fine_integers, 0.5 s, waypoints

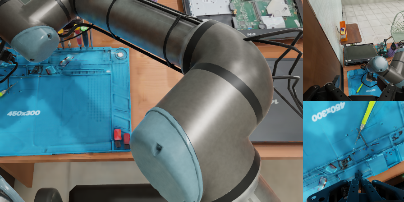R 515 296 28, 19 0 -98, 40 91 8, 4. L 378 413 459, 55 -4 -83, -12 -99 -3, 88. Camera -11 22 835, 42 -5 -90, -3 -100 4
51500,29602,2841,6102,28865,617,359,37846,41318,45854,29914,-1928,9112,8758

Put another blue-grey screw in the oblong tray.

51505,29577,2419,6223,28872,567,0,37847,41319,45855,29914,-1928,9112,8760
